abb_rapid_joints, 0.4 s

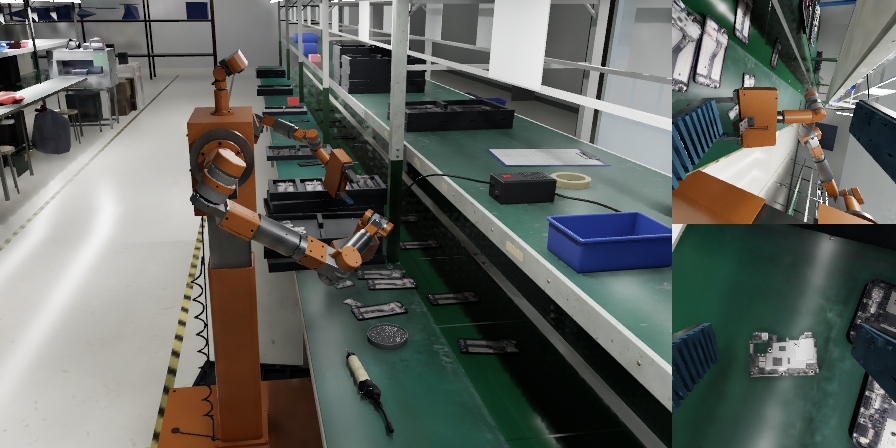R joints 147 -97 -149 -59 71 79 -56, 368 122 56, -18 51 -84, 95 33 0, 87. L joints -109 -16 135 -127 -121 22 -28, 422 280 288, 35 -87 -35, 17 -31 94, 87. Camera 93 -1707 899, 13 93 -34, 99 -13 0
T_ROB_R: MoveAbsJ [147.3,-97.4,-149.2,-58.9,71.0,79.4,-55.8], vmax, fine, tool0;
T_ROB_R: g_MoveTo 87.0;
T_ROB_L: MoveAbsJ [-108.8,-16.5,135.5,-126.8,-121.0,21.6,-27.6], vmax, fine, tool0;
T_ROB_L: g_MoveTo 87.3;

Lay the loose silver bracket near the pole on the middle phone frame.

T_ROB_R: MoveAbsJ [146.8,-97.4,-149.7,-58.2,70.9,78.8,-57.0], vmax, fine, tool0;
T_ROB_R: g_MoveTo 87.6;
T_ROB_L: MoveAbsJ [-109.6,-16.4,136.0,-126.8,-120.4,21.5,-28.4], vmax, fine, tool0;
T_ROB_L: g_MoveTo 88.0;
